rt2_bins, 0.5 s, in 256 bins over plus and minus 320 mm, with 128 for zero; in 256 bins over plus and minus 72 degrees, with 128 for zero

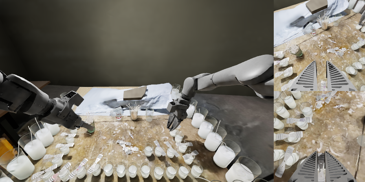R 570 -210 84, -10 26 -96, 93 36 0, 21. L 446 262 236, 44 -25 -87, -49 -87 0, 32. Base. Camera 47 25 678, 87 -1 -50, -1 -100 1

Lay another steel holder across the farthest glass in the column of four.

0 128 128 125 128 128 128 180 128 128 128 128 128 128 185 128 128 128
